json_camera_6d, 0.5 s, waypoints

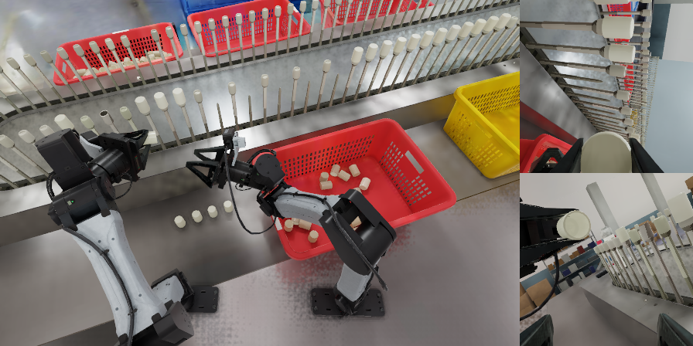R -161 -35 694, -95 -30 -10, 7 -51 86, 65. L -265 -77 632, 28 -58 77, 7 -79 -61, 28. Camera 874, -2 -54 -84
{"right": {"position": [-0.161, -0.035, 0.694], "rotation": [0.302, -0.809, -0.504, 0.072, -0.508, 0.858], "gripper": 0.065}, "left": {"position": [-0.265, -0.077, 0.632], "rotation": [-0.959, -0.220, 0.180, 0.066, -0.788, -0.613], "gripper": 0.028}}

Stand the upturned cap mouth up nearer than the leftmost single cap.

{"right": {"position": [-0.173, -0.044, 0.674], "rotation": [0.255, -0.859, -0.444, -0.206, -0.496, 0.843], "gripper": 0.066}, "left": {"position": [-0.236, -0.054, 0.609], "rotation": [-0.911, -0.067, 0.406, -0.227, -0.743, -0.630], "gripper": 0.023}}
